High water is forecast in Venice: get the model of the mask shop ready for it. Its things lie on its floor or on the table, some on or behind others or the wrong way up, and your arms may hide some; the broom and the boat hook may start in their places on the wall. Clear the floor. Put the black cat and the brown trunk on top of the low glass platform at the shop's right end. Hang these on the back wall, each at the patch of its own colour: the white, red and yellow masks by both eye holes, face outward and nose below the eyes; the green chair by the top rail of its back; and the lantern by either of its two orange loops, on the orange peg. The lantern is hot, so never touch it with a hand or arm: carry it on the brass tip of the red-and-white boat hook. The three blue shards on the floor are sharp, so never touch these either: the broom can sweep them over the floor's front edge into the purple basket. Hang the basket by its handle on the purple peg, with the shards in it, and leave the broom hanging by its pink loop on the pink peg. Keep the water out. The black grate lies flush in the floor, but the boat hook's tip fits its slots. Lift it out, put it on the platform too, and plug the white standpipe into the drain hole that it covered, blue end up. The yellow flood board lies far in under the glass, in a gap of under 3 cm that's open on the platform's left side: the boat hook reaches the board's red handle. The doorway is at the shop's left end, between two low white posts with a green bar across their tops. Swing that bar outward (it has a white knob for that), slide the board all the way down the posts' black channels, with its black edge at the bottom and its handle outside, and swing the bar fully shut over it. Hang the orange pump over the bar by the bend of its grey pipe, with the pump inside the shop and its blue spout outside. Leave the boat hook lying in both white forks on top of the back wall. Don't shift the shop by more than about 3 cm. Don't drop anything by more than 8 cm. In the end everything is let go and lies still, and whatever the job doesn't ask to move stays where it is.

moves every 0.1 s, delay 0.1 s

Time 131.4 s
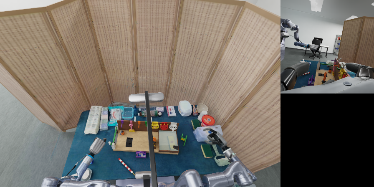C546 R612726360403479512516483597067e623693291 L415761368493585553562462568058e386689284

R496507502504498490500 L477490491498491494506
R496507502503498490495 L478489491498491495500
R496510502504497486495 L474486488497489492500
R496508502503498489500 L477488490497490494500
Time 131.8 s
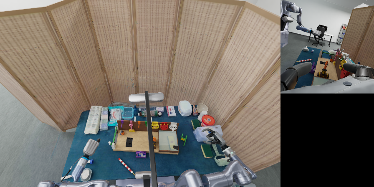C546 R610730361400496508509474596058e622694292 L405757363495587549548459578062e386683279

R495509502504498489496 L477488489498491495500
R495512503505497485495 L474485487497490494500
R496509502503497490500 L479489491498492497500
R496510502503497489496 L485492493499495498500
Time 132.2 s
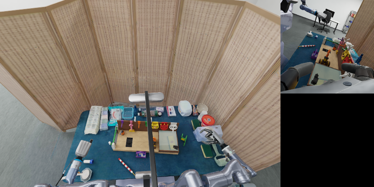C546 R609734362401514505500467594052e622694294 L395752358496589545533459585062e387676276

R494515503504497484495 L484492492499495497500
R493516504505496483494 L487494495499496499500
R494517504505496483500 L495498498
R494519505505496482494
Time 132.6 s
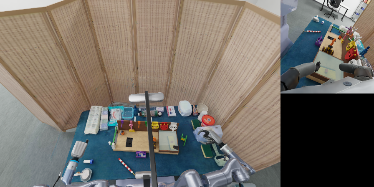C546 R607740363407536503487461591043e622694295 L390749355496590544528459587062e388673274

R493519505504496483495
R492519505504496483495
R493521505504496483500
R493522505504495483495
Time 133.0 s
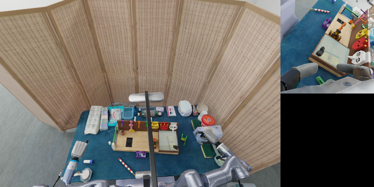C546 R604748365420560502471458586033e621691298 L390749355496590544528459587062e388673274

R493523505504495483500
R492523506504495483500
R492524506504494483500
R493525506504494484500
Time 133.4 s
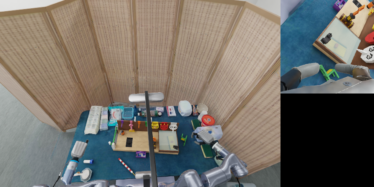C546 R602758368438579503454461580028e621690301 L390749355496590544527459587062e388673274

R493527506504494484500
R492528506504494483500
R491528506504493483500
R492529506504493484500
